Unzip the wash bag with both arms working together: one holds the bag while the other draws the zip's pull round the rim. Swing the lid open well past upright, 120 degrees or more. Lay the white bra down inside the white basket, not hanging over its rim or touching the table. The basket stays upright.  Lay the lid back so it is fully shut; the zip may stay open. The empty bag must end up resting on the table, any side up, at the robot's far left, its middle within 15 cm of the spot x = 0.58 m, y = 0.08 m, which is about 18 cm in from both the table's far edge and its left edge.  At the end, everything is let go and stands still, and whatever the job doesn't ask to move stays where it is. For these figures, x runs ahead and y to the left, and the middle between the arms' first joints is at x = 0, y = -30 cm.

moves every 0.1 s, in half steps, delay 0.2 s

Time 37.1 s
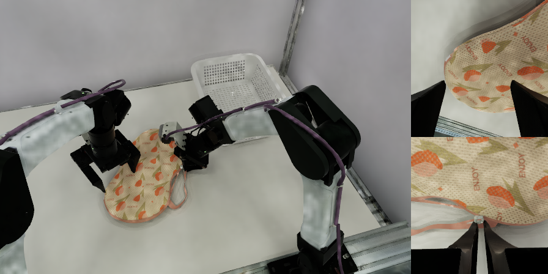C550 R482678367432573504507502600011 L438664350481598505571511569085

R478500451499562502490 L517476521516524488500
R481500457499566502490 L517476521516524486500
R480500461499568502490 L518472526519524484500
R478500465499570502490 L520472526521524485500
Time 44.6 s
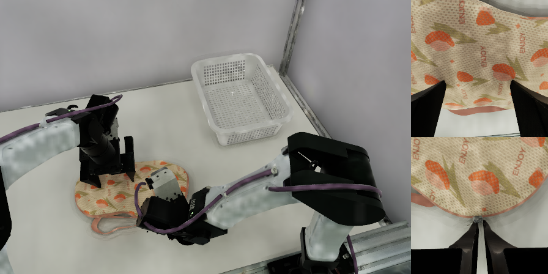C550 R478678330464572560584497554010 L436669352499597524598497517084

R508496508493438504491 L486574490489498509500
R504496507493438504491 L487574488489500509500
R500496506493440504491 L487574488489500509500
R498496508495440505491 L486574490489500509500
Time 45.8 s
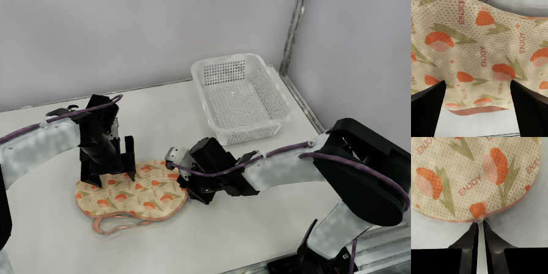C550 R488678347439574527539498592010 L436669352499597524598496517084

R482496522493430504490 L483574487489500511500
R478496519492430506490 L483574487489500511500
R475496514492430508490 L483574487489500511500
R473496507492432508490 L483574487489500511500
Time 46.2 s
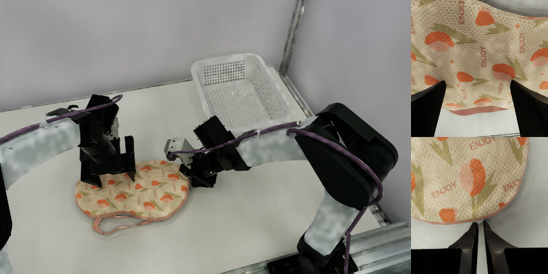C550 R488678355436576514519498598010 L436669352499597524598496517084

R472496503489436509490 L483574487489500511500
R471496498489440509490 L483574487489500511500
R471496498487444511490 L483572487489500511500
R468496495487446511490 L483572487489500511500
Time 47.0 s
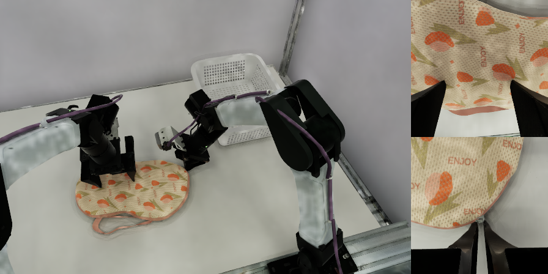C550 R482678368439577483471498596011 L436669352499597524598496517084

R465496491485462508490 L485572488489500511500
R463496490485464508490 L483572487489500511500
R463496490485466508490 L483574487489500511500
R465498492488468507490 L483574487489500511500
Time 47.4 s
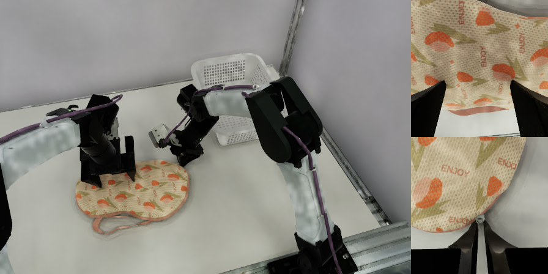C550 R478678371443577471455499589011 L436669352499597524598496517084

R463498492490470508490 L483574487489500511500
R463498492490472506490 L483574487489500511500
R465498491490472506490 L483574487489500511500
R473498486490480506490 L483562487489500511500
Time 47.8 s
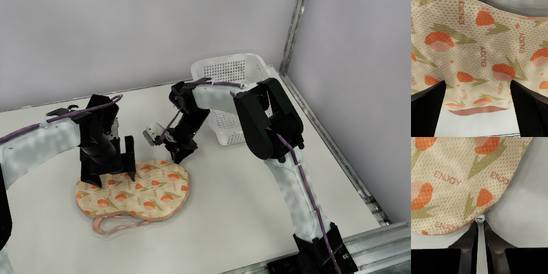C550 R474678373447576462443501582011 L437669352499597524598496518084

R477498485492486508490 L483554487489500511500
R479498484494492509490 L483548487489500511500
R477498485494494509490 L483544487489500511500
R477498485494494509490 L483538487489500511500
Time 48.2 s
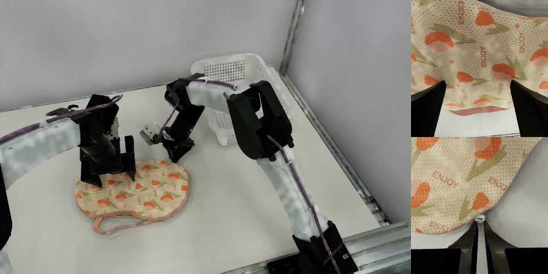C550 R472678374451576457437503577011 L437669352499597524598496518084

R477498485494494509490 L483534487489500511500
R479498486494496509490 L483528487489500511500
R479498486494498509490 L483524487489500509500
R478498488494498509490 L483524487491500510500
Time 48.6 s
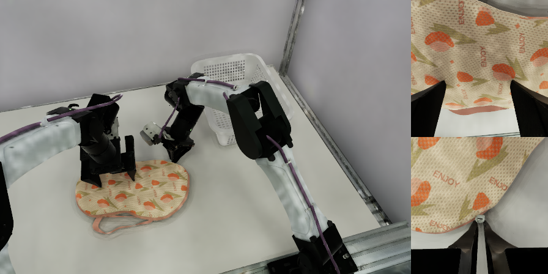C550 R472678374452576456435503576011 L437668352499597523598497518084

R478500488494498509490 L483526487491500510500
R480500488494500509490 L485526488493502511500
R483498487494500507490 L487526488494502509500
R486500490494500507490 L489526489494502509500
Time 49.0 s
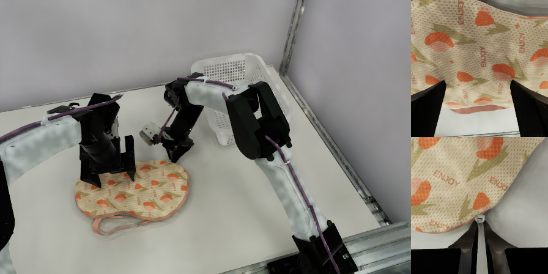C550 R472678374452576455434503575011 L436668352498598522598498518084

R489500489495500505490 L488526491494502509500
R489500489495500505490 L488526491494502507500
R490498491 L490526491494502507500
R492500492 L490528491495502505500
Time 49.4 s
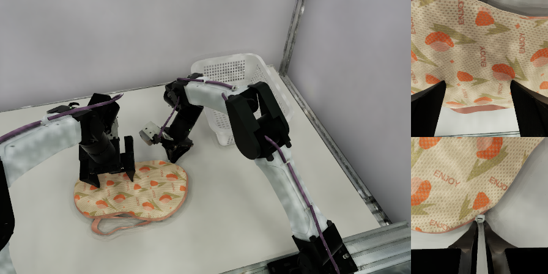C550 R471678373451574455434503575011 L436668352497598521598499518084

R494500492 L492526492495502505500
R494500492 L491526494495502505500
R494500492 L494526492495502505500
R494498492 L494528492495502505500
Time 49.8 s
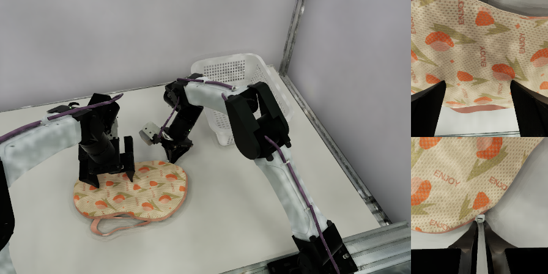C550 R471678373450574454434503575011 L435668352496598521598500518084

R494500492 L493528494495502505500
R496500493 L493528494495502505500
R496500493 L493528494495502505500
R496500493 L495528495495502503500
R496500493 L495528495495502503500
R496500493 L495528495495502503500
R496500493 L495528495
R498500493 L495528495
R498500493 L495528495
R498500493 L497528495
R497500495 L497528495
R498500493500500500514 L497528495495502503462
R497500495500500500510 L497528495495502503462
R501500498501500498509 L493528494496502505472
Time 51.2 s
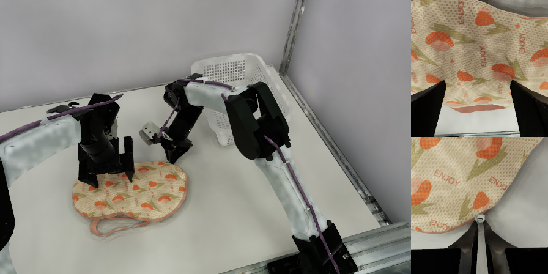C550 R470678373449573454434502575011 L435668351496598521598500518079

R522502510502504492500 L489528493494500507500
R526502509501506490500 L489528493495500505500
R526502509501506490500 L489526493495500505500
R526502509501504490500 L489526493495500505500
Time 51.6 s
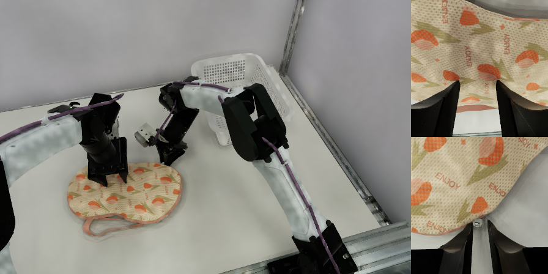C550 R466678371448571452433500574021 L436668352497598521598499517046

R529488516501514490500 L489496493494500507500
R530476521503522490500 L489466493495500505500
R526476518505520491500 L489466493496500505500
R522462527508524494500 L490444491498504506500
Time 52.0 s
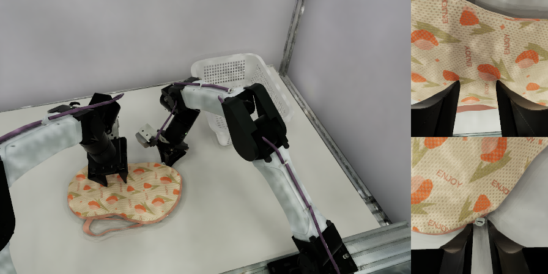C550 R468679370448571452434503575021 L436668352497598520598499517046

R516452540515528498500 L494424490503506503500
R516438546517538498500 L501418490509516505500
R515424550521546499500 L504422486517526505500
R510412553523554500500 L504434476523538506500
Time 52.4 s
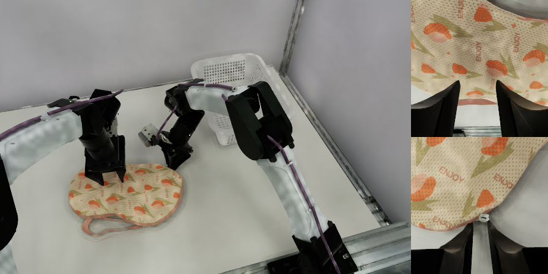C550 R472678368447571453442511581021 L434665351493598518598504517046

R506410554525558501500 L510442472529546508500
R507412552523560500500 L511452474533550509500
R509416552521562499500 L512460485537552508500
R517418544519564497500 L512464493539554509500
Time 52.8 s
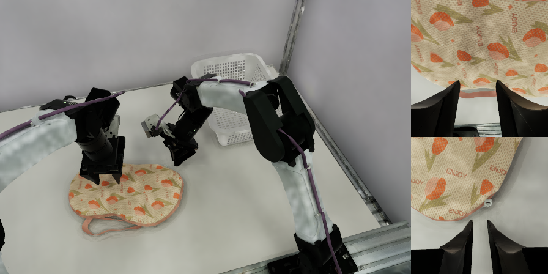C550 R475669368442574466461512591021 L434660347492597524600508502046

R526418534519564493500 L514464495541554509500
R534416526519564491500 L516462500543554508500
R535412522519564491500 L518462501543554508500
R538414519520564489500 L518462501544554506500
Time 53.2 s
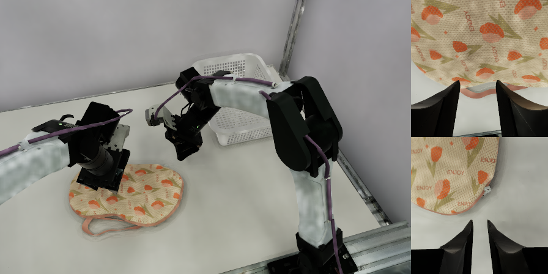C550 R480661367439577482487513598021 L435660342494593536597514480046

R538416512518564488500 L518462503543556508500
R539418509516564488500 L520460501544556506500
R545422502514564485500 L522460502544556506500
R549424501512564485500 L522460502544556506500
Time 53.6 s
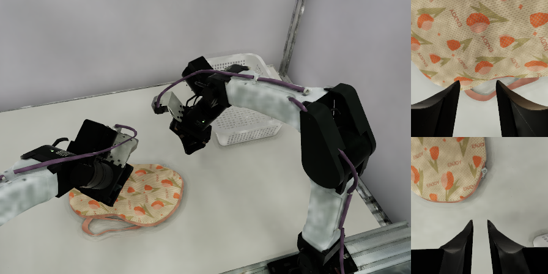C550 R486651365443582499515511598021 L436660338500588548588523459046

R552426498512564485500 L525462501542556505500
R553424496511564484500 L529462500542558505500
R554420498512566485500 L532464498540558505500
R537430510515550490500 L534464497541560503500
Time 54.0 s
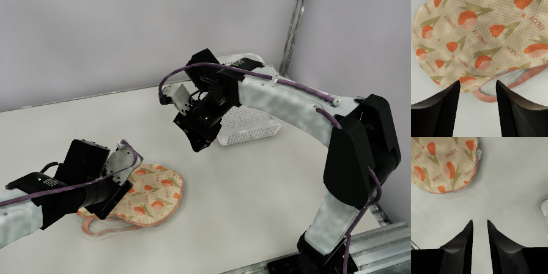C550 R493643361452587512540509591021 L436659335507580559575535444046

R521440522519534497500 L536462495541560503500
R509454529520522501500 L537462494541560503500
R502460532522514504500 L539462492541562503500
R497460532524510504500 L539464492541562503500
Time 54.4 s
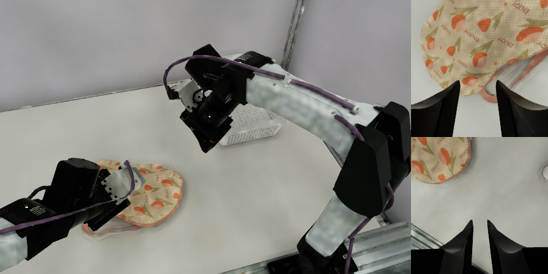C550 R498638357462591518557508582021 L437659332517573566557547433046

R493458533523508506500 L540466490539564502500
R492460531523506506500 L539466488539564502500
R491466526519504507500 L541464486539564502500
R493480519511502505500 L537464487541562503500
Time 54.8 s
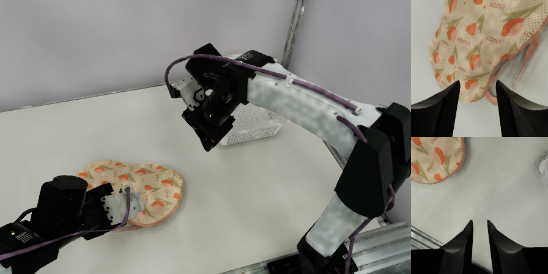C550 R500636358464591522561505579021 L439658329530566569536559428046

R495494511 L535466487541562503500
R494502507 L535474487539558502500
R497506503 L534480489535556501500
R498508501 L534500497529548500500
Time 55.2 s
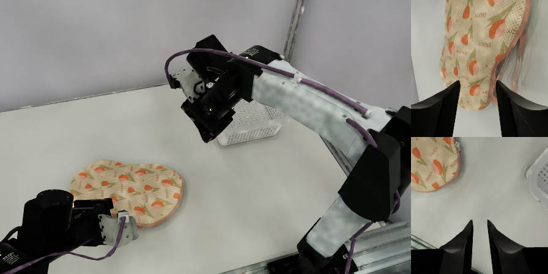C550 R499632360462588529562501579021 L441658326544560567515569429046

R498508499 L532512505526538497500
R500508500 L531510508522530494500
R500508500 L530504512519522491500
R500508500 L526490518520516489500
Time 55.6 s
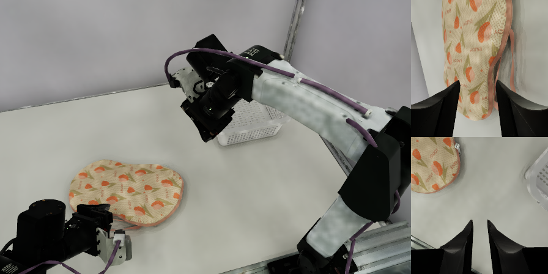C550 R498632361461587529562501579021 L442663324552557563501574433046

R500508500 L524486519520514489500
R500504500 L522484517518512488500
L521484516518510488500
L521482516518510488500
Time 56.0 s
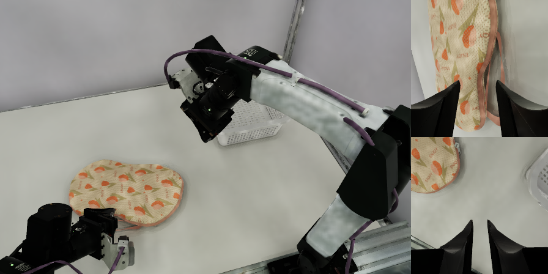C550 R498633361462588529562501579021 L443668325554558561497574433046

L519484514516510488500
L519484514516510488500
L518478511516510488500
L518474509515510490500
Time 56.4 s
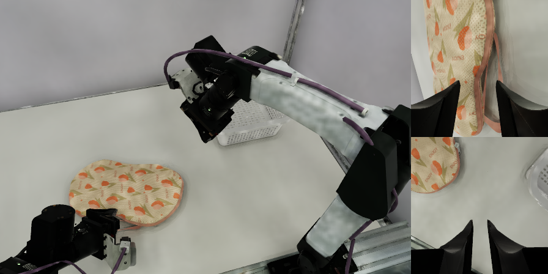C550 R498633361462588529562501579021 L443671326554557562497575434046

L519470507515510490500
L519470507513510489500
L517472505511510489500
L518474503511510491500
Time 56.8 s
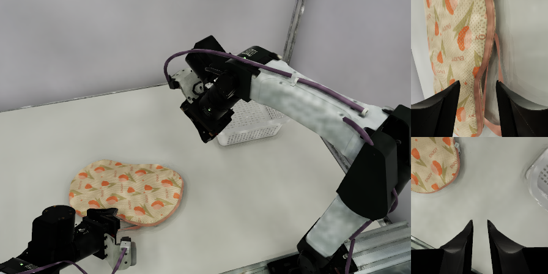C550 R498633361462588529562501579021 L443671326555556562497576435046

L516478502508508492500
L512482501508506494500
L508488500505504495500
L504496499
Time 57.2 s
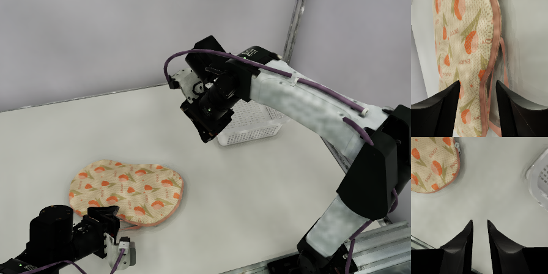C550 R498633361462588529562501579021 L445669327558552563498578438046

hold
hold
hold
L498502499
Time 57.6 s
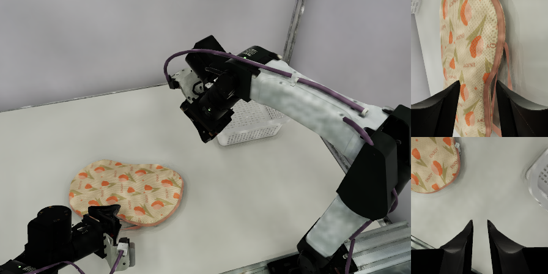C550 R498633361462588529562501579021 L446668327560549563498580440046

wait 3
L498504499
hold
L485510508498506501500
L475516516498514501500
L471516523498520501500
L486508527502526499500
L509486534507526496500
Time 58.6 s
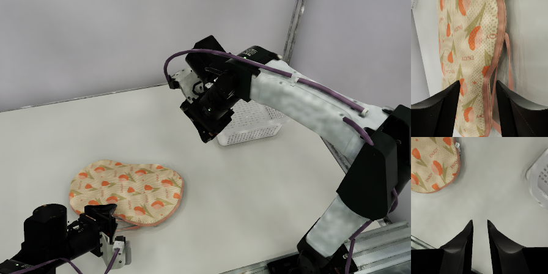C550 R498633361462588528562501579021 L442670328559551562498578438046

L520472539512522495500
L521470537509514496500
L517468536509510496500
L514466533509506496500
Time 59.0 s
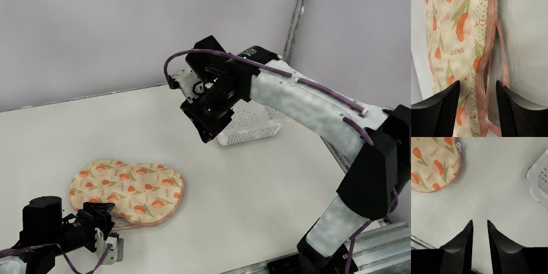C550 R498633361462588528562501579021 L440673331564553556493577436046

L512466530507506498500
L513464528505506497500
L513462528505506497500
L517462528503506497500
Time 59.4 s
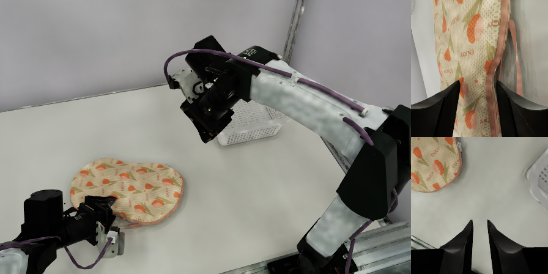C550 R498633361462588528562501579021 L441671334564551557492578438046

L523466523501506498500
L531466523
L539466523
L534456528
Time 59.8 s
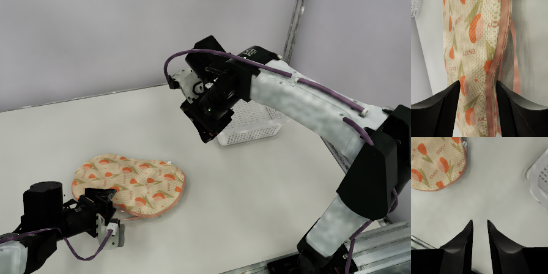C550 R498633361462588528562501579021 L442667338565550557492579440046

L526448532
L519438543
L518436546496496499500
L515442550494496500500
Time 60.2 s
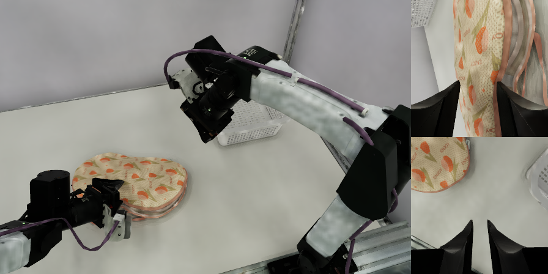C550 R498633361462588528562501579021 L447660342567549556491580441046

L512452553492496500500
L507460558489496501500
L506462560491498502500
L506460562492498500500
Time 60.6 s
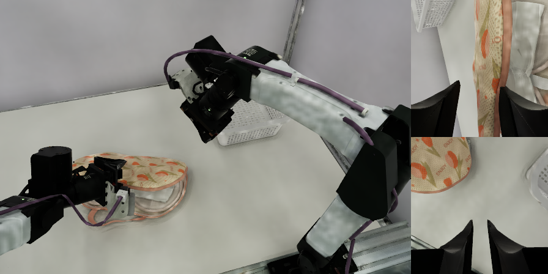C550 R498633361462588528562501579021 L449650350567547557492581443046

L506458560494498500500
L503472540494500500500
L501486521494500500500
L497498503494500500500
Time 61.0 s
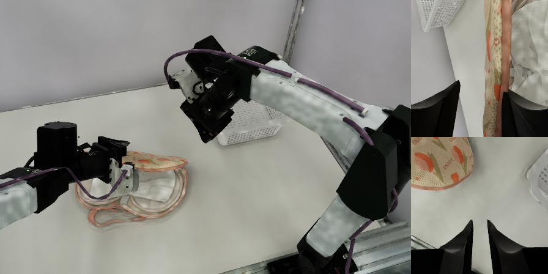C550 R498633361462588528562501579021 L451644360567548557491581442046

L498500501494500500500
L497496503
L497494503
L498494506
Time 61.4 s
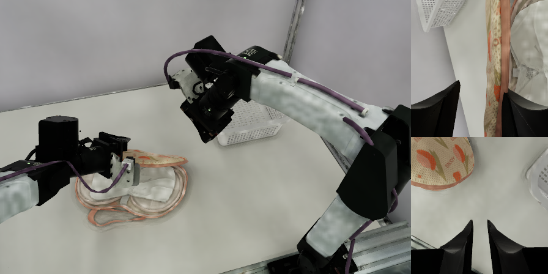C550 R498633361462588528562501579021 L451644361567549556491580440046

L499496504
hold
hold
hold
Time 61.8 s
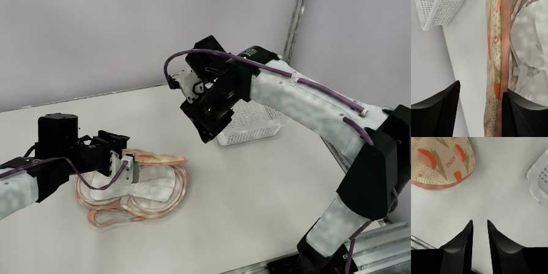C550 R498633361462588528562501579021 L450643361566550556491579439046

L502496499
L502496501
L502496501501500498460
L502496501500500500460
L502498501500500500467
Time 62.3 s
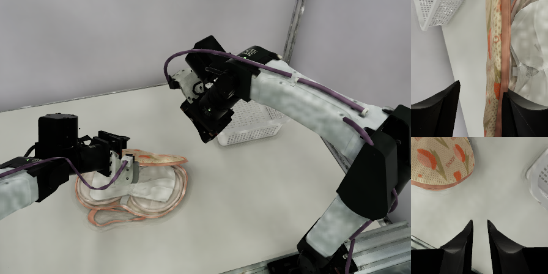C550 R498633361462588528562501579021 L450643361566550555491579439040

L500498500500500500494
hold
hold
hold
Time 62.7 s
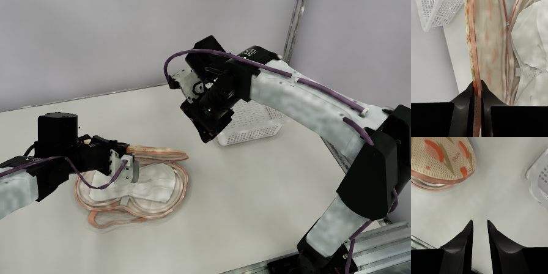C550 R498633361462588528562501579021 L450642362567550556491579440004

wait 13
R500500500502500501520 L497490512492484500497
R500500500502500501520 L493476525484470500497
R500500500500500500515 L488470536477458500497
L483472545475450501497
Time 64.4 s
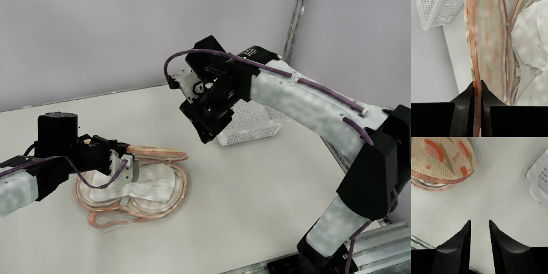C550 R498633361462588528562501579032 L450642362565551556493578438004

L479482546475448501497
L473490545473446499497
L466492542476444498497
L464490540476444498497
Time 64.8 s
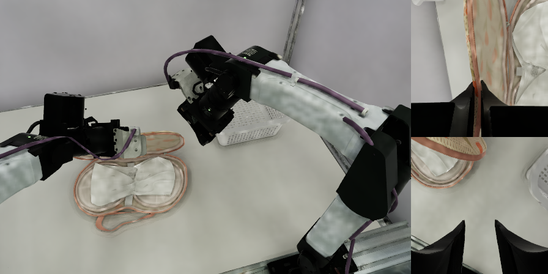C550 R498633361462588528562501579040 L448638368554558561507569428004

L463488538478444496497
L461486537479446494497
L455488535479446492497
L451490534480448490497
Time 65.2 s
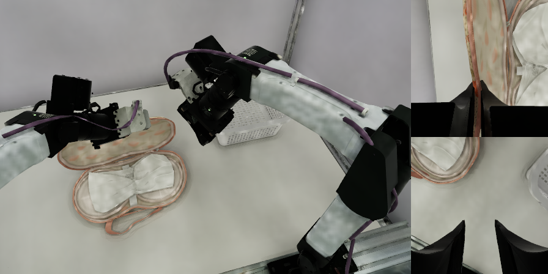C550 R498633361462588528562501579040 L443638373540567563527557422004

L443492534477450487497
L434494536475452485497
L430498535472454482497
L432502529470458479497
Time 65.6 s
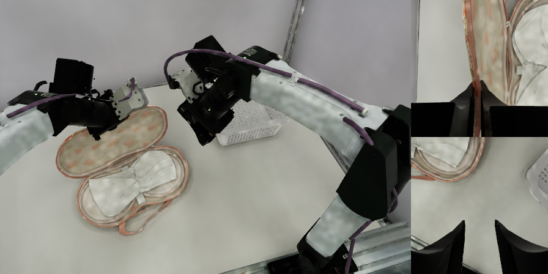C550 R498633361462588528562501579040 L438638377531573561547544423004

L438508520469462475497
L442512513471466471497
R473512499499502498500 L450514507474470472497
R445522495497502495500 L457514505476474473497
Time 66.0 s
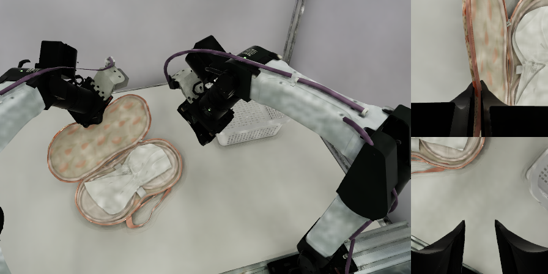C550 R498633361462588528562501579040 L428638382526579556565529430004

R426530496497502495500 L466510503482478476497
R412534497496504493500 L470510502484478475497
R413534499497508495500 L467512499484478475497
R418526505499510496500 L466512501486478475497
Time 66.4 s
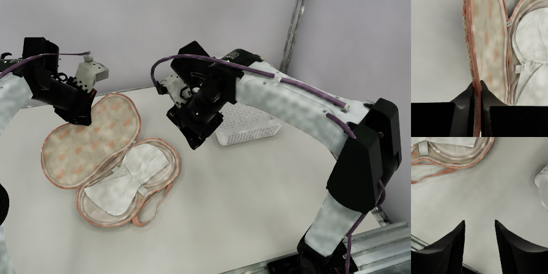C550 R491636359464590525560501580040 L419642383529583549579509439004

R419528501499510496500 L463514500486478475497
R417528502497510495500 L463516498488478474497
R421528501498510493500 L468516497488480474497
R423534500496510493500 L466518495491480473497
